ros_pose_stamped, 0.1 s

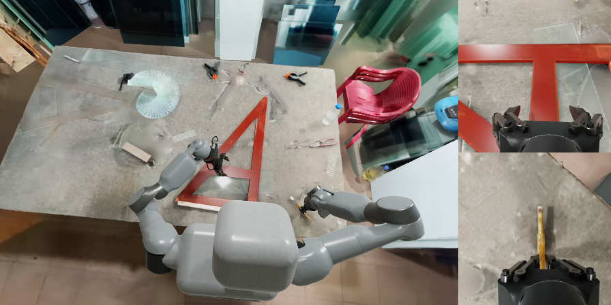R 259 -396 23, 0 0 -100, -65 76 0, 13. L 449 37 74, -1 -51 -86, -100 4 -1, 89. Camera 21 17 1404, 37 1 -93, 8 -100 2
right_pose: {position: {x: 0.2589, y: -0.3958, z: 0.0227}, orientation: {x: -0.348, y: 0.937, z: -0.001, w: 0.000}}
right_gripper: {position: 0.0133}
left_pose: {position: {x: 0.4487, y: 0.0365, z: 0.0735}, orientation: {x: 0.669, y: -0.695, z: 0.187, w: 0.187}}
left_gripper: {position: 0.0894}

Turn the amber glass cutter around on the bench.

right_pose: {position: {x: 0.2594, y: -0.3964, z: 0.0248}, orientation: {x: -0.349, y: 0.937, z: -0.002, w: 0.000}}
right_gripper: {position: 0.0000}
left_pose: {position: {x: 0.4514, y: 0.0350, z: 0.0706}, orientation: {x: 0.666, y: -0.698, z: 0.183, w: 0.188}}
